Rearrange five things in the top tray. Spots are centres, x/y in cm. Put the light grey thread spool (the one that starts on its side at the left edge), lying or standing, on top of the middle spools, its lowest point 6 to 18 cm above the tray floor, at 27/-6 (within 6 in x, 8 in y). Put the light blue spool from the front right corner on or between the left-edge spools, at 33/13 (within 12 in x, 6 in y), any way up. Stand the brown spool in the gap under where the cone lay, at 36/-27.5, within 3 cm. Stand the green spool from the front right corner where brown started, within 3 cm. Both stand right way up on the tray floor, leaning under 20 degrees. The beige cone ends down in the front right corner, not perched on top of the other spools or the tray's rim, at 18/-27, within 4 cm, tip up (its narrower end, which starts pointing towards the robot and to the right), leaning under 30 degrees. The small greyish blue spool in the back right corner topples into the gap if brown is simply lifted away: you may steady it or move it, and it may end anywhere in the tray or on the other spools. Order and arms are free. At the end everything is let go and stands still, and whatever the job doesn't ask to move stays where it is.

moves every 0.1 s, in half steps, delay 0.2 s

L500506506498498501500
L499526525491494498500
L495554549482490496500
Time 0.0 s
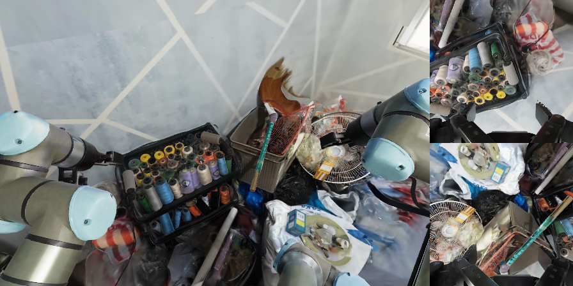C546 R594626364495589544400498491087 L412625349495588547400498493087

L488584572476484494500
L481610584471480493500
L473634590466476490500
L465650584464474489500
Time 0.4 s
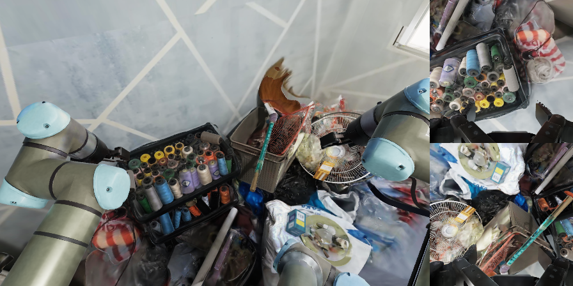C546 R594626364495589544400498491087 L410636359494593536401499486087

L458660574464474489500
L456660560466474490500
L458644544471478491500
L466616528478482494500
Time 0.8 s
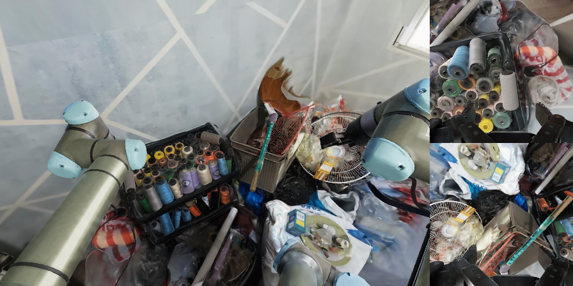C546 R594626364495589544400498491087 L404664373497599513405501470087

L477574514486488495500
L489534507495494497500
L497508503
hold
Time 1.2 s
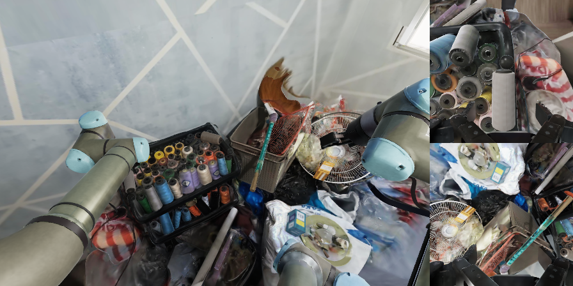C546 R594626364495589544400498491087 L399683378500600500408500460087

hold
hold
L500512500500500500490
L502524499500500500490
L502534499498500501490
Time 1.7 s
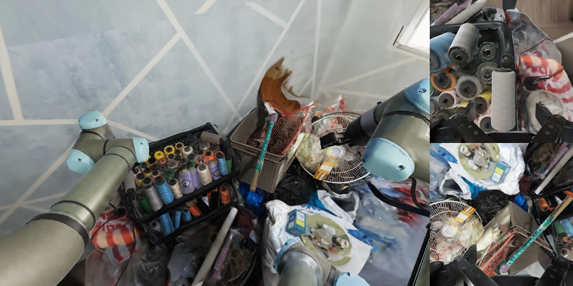C546 R594626364495589544400498491087 L398684378500600500408500460087

L502522499
L502522501500500500490
L502526501500498500490
L502534501500498500490
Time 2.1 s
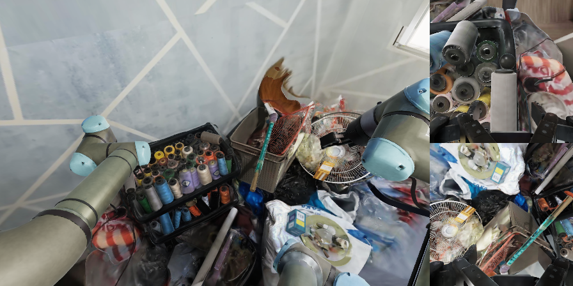C546 R594626364495589544400498491087 L398688378500600499408500460077

L502522499
L502516499
L502512499
L502510501500500500460
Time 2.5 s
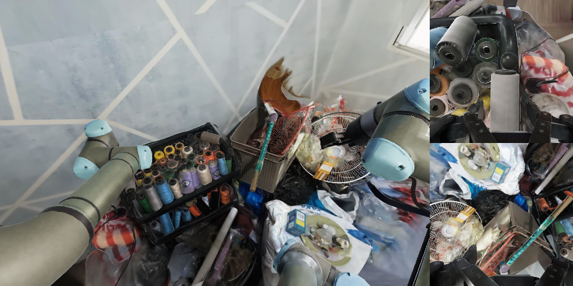C546 R594626364495589544400498491087 L399693378500600499409500459067

L501506502500500500460
L501502502500500500460
L500502500498500501460
L502502499498500501460
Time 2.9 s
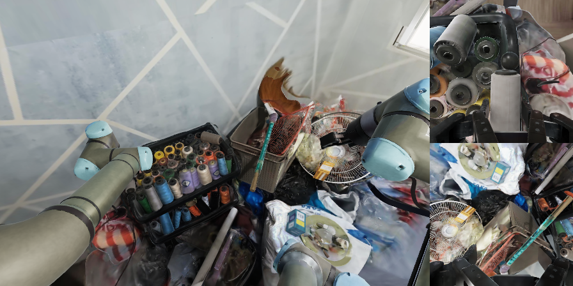C546 R594626364495589544400498491087 L399694379500600500409500459047

L500502500498500501460
L500502500500500500460
hold
hold
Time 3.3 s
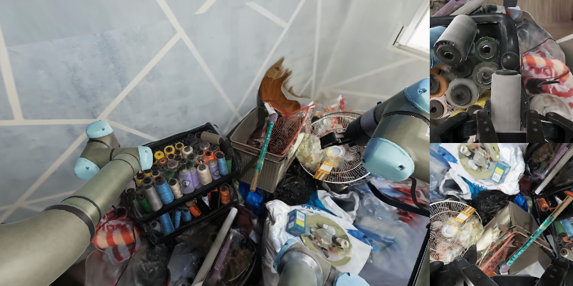C546 R594626364495589544400498491087 L399694379500600499409500459043

hold
hold
L502478499
L502456499
L525434516
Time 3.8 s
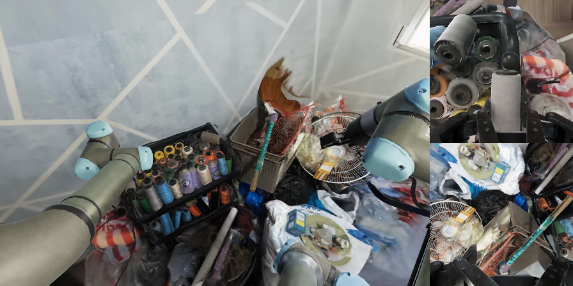C546 R594626364495589544400498491087 L399694379500600499409500459043

L548428531
L557438536
L547450529
L527474516
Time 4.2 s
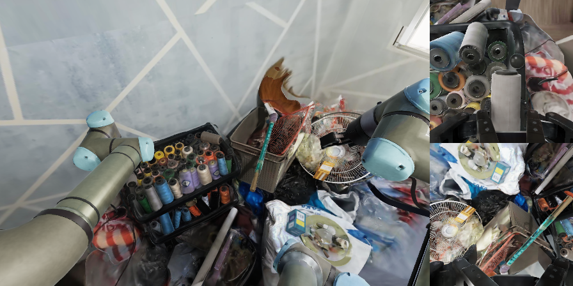C546 R594626364495589544400498491087 L404684381500600499409500459043

L512488507
hold
hold
hold
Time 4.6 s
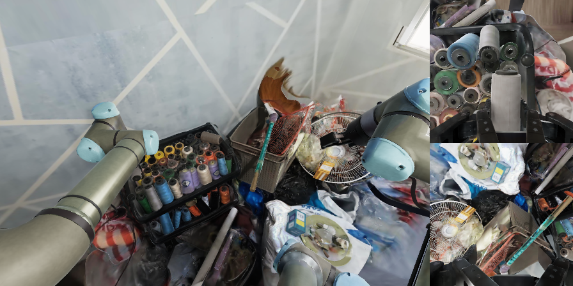C546 R594626364495589544400498491087 L409679384500600499409500459043

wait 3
L540504535500502500490
L635524602500506500490
L729546650500510500490
L673538605500508500490
L624530560
L547514520
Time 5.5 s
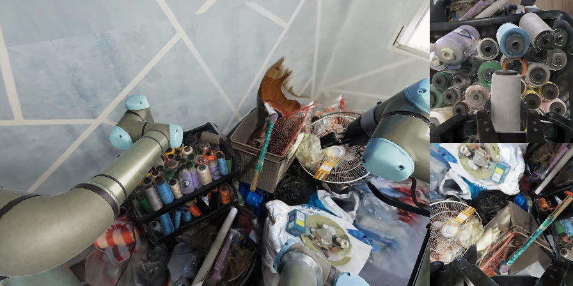C546 R594626364495589544400498491087 L434683402500600499407500463043

L538512517
hold
hold
hold
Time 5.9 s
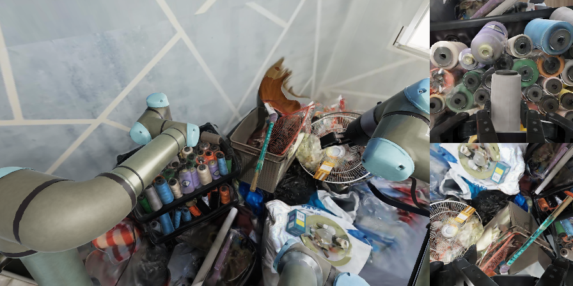C546 R594626364495589544400498491087 L445686407500600499407500463042

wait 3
L500508500
L500518500
L499526498
L498528499500502500490
L498524499
L499520498
L499510498498500501517
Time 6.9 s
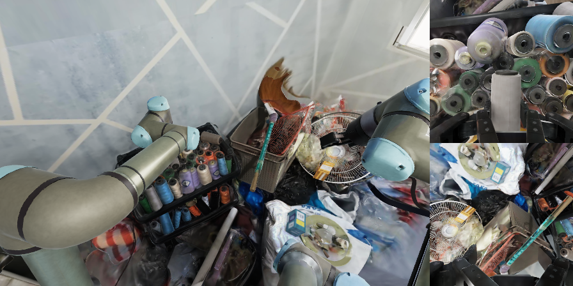C546 R594626364495589544400498491087 L445690407500600500407500464043

L499506498498500501517
L499502498498500501517
L499502498500500500514
hold
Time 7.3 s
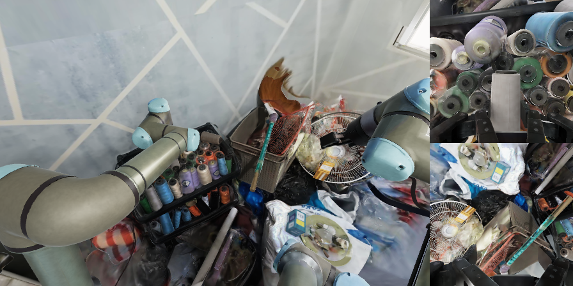C546 R594626364495589544400498491087 L445692407500600499407500464052

hold
hold
hold
hold
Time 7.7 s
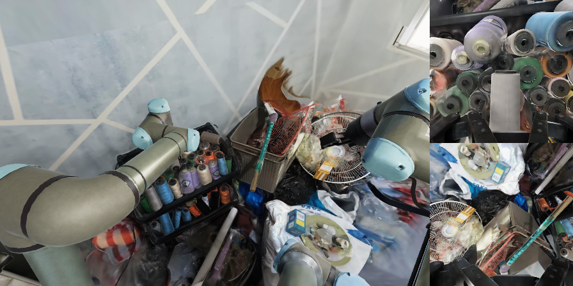C546 R594626364495589544400498491087 L445692407500600499407500464059

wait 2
L500482500
L500464500
L515438502
L528426503
L553426504
L564436506
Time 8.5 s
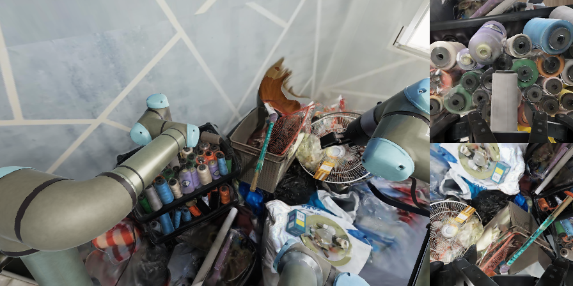C546 R594626364495589544400498491087 L446685407500600499407500464059

L561450504
L549460503
L525478501
L513490501
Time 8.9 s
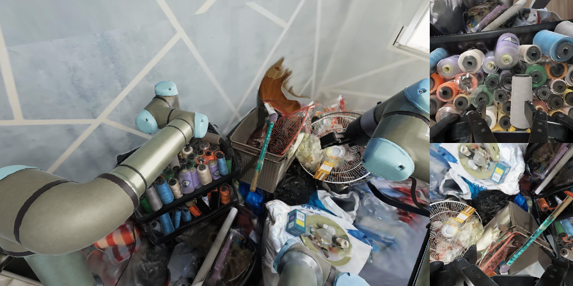C546 R594626364495589544400498491087 L456674407500600499407500464059

hold
hold
L520510505505500505500
L566536515517498518500
L630562521535496530500
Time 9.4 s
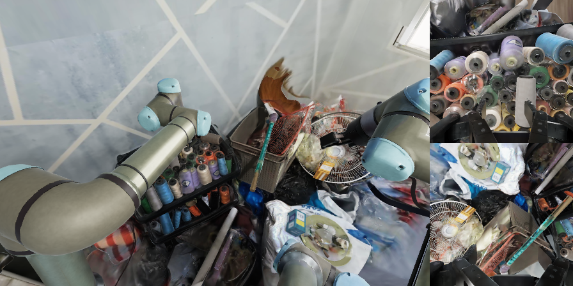C546 R594626364495589544400498491087 L458672408500600499407500464059

L680570516552494532500
L699560500563492525500
L682540484559494513500
L625522481543496505500
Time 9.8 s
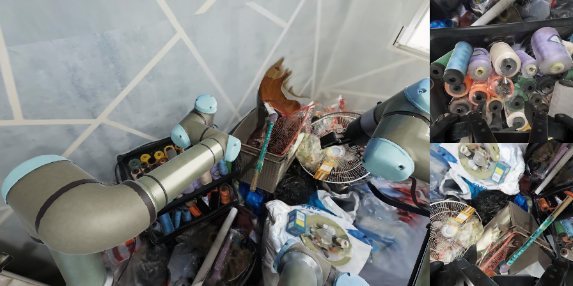C546 R594626364495589544400498491087 L482682411484596523408494460059

L557510487519498501500
L514504496
hold
hold
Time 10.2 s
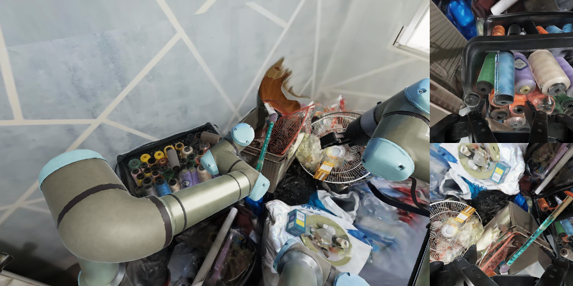C546 R594626364495589544400498491087 L503686408479587545410500457059

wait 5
L499512504
L496522509
L493530514
L492522510
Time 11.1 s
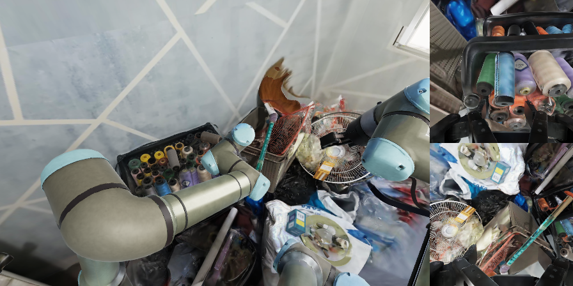C546 R594626364495589544400498491087 L503687408479587545410500457059

L494522510
L494524510
L492530515
L492520510
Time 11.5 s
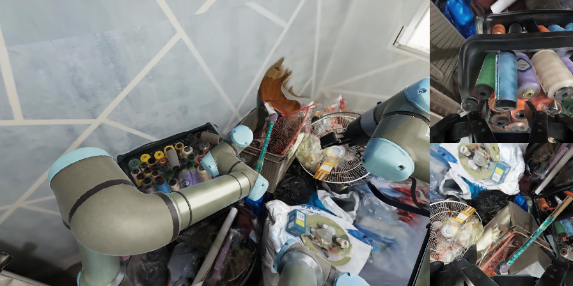C546 R594626364495589544400498491087 L502691411479587545410500457059

L494514508
L497512503
L497510503500502500460
L498506501500502500460
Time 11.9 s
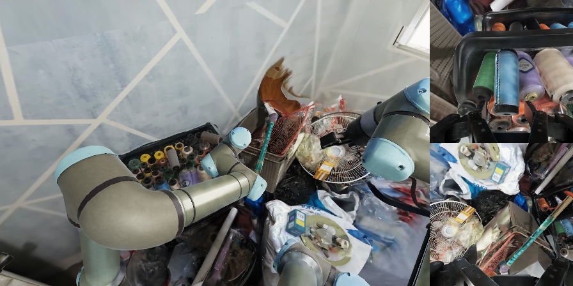C546 R594626364495589544400498491087 L501694412479587545410500457059

L498502501500500500460
L498500501500500500460
L498500499498500501465
L498500501498500501465
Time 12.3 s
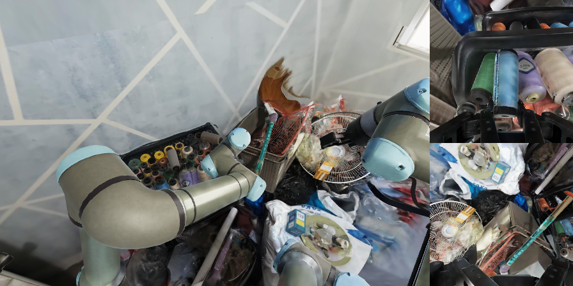C546 R594626364495589544400498491087 L501695413479587545409500458034

L498500501500500500465
hold
hold
hold
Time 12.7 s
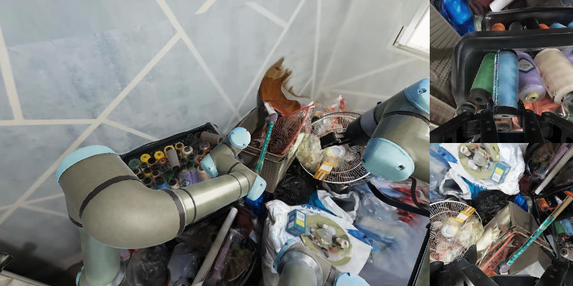C546 R594626364495589544400498491087 L501695413479587545409500458034

hold
L494476508
L490452517
L487426528
L486420531
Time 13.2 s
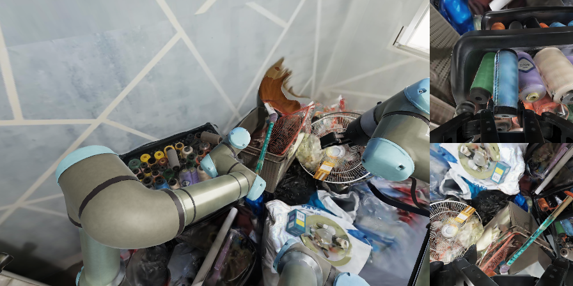C546 R594626364495589544400498491087 L500694413479587545409500458034

L483432523497494495490
L481446513495488489490
L481462505490478480490
L480466501489474474490
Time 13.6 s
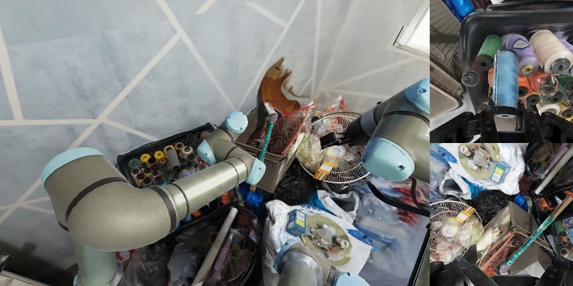C546 R594626364495589544400498491087 L498681418480588543410501456034

L477470500488470470490
L475470499488470470490
L475470499488470470490
L475472499486470471490
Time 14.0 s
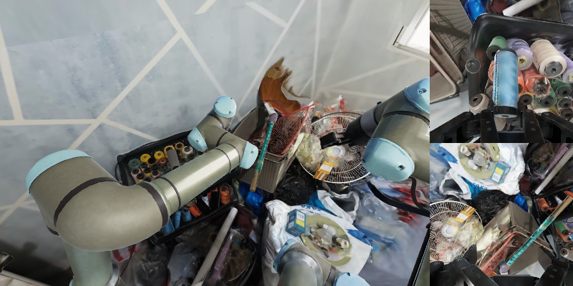C546 R594626364495589544400498491087 L494675418488593534420511442034

L477472498486470471490
L475470499486468471490
L477470498488468470490
L475470499488470470490
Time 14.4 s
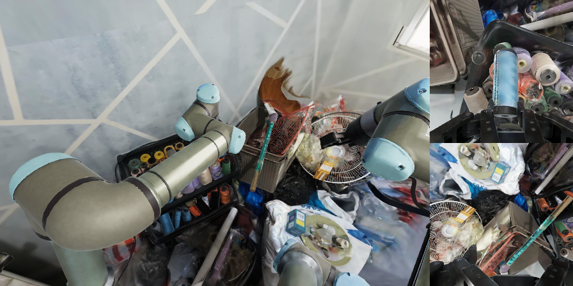C546 R594626364495589544400498491087 L489671418500597524435518426034

L475472499488470472490
L472472497486470471490
L470472498486470471490
L468472498488470470490
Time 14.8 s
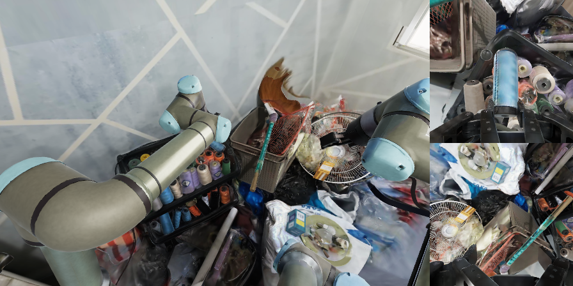C546 R594626364495589544400498491087 L485666417514597517455522413034

L468472498488470472490
L468472496488468470490
L468474496486470471490
L466474497486470471490
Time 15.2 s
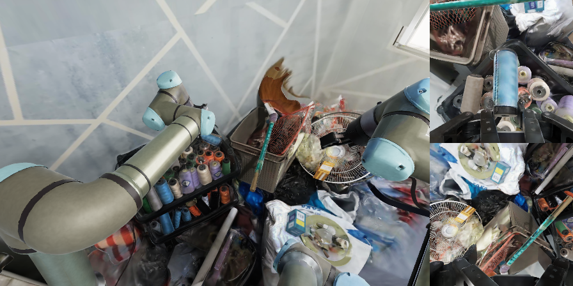C546 R594626364495589544400498491087 L479661417529595514477521405034

L466476497486470471490
L466474497488468470490
L468474496488468470490
L468474498486470471490
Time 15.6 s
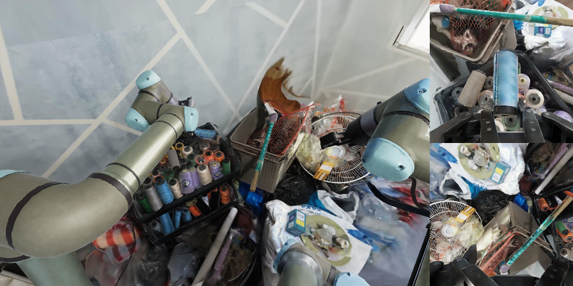C546 R594626364495589544400498491087 L473657416544589512499514401034

L467474499486470471490
L467476499486470473490
L479486497493480481490
L491492498498492492490
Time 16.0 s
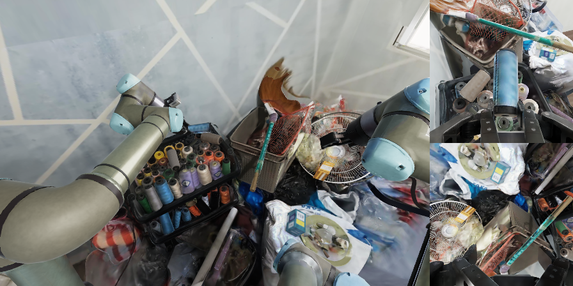C546 R594626364495589544400498491087 L467652416557581515520504402034

hold
hold
hold
hold
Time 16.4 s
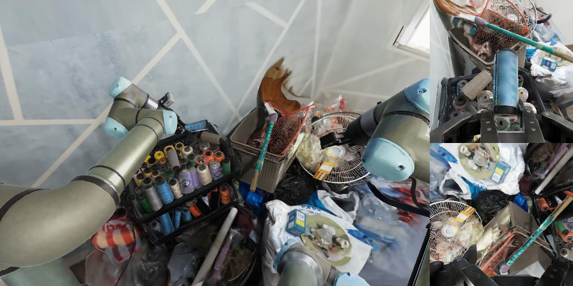C546 R594626364495589544400498491087 L465651416561578517526500404034

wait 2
L481508499
L435532497499500502490
L368568486
L312600470497500505490
L281618447
L273620427
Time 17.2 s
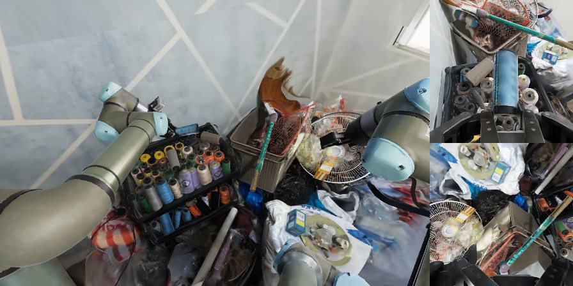C546 R594626364495589544400498491087 L450658414560578517526501404034

L287616408
L318600402499500496490
L363580413
L415550440
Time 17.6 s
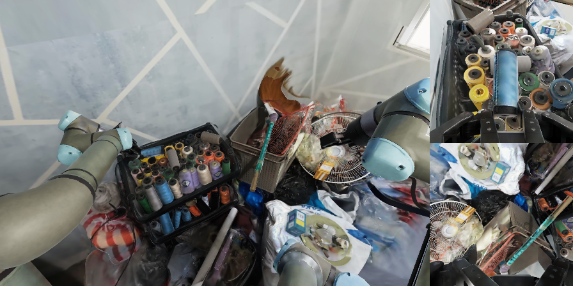C546 R594626364495589544400498491087 L410679401559579516526501403034

L464526473
L492510492
L499506498
L499504498
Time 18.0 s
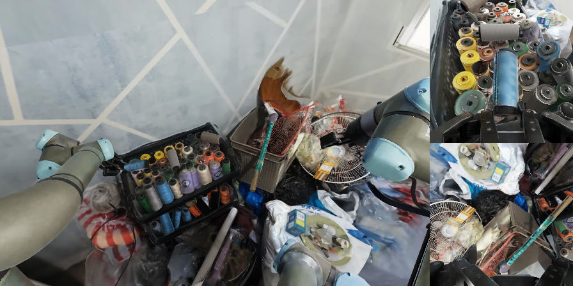C546 R594626364495589544400498491087 L395686391560578516526500403034

L499504498
L499504498
L499504498
L499504498
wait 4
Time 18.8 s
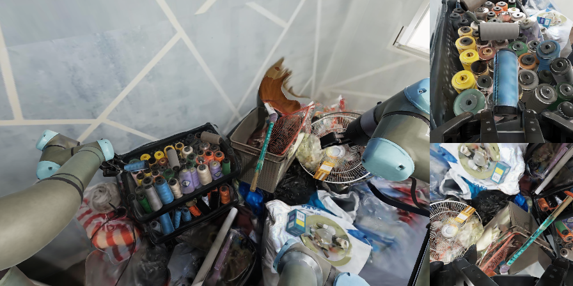C546 R594626364495589544400498491087 L395687391560578516526500403034

L500510500501500498490
L501520502
L502526501
L502526501
L502522499
L502516501
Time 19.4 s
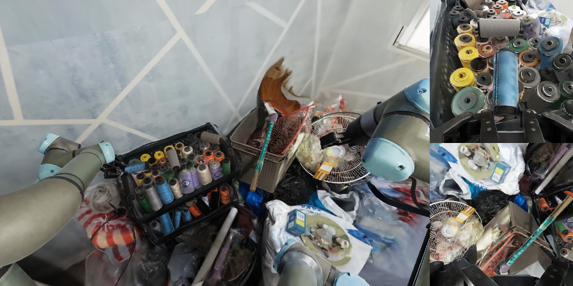C546 R594626364495589544400498491087 L395691391561578517526500404034

L502508501500500500518
L501502502500500500518
L500500500499500498518
L500500500499500498513
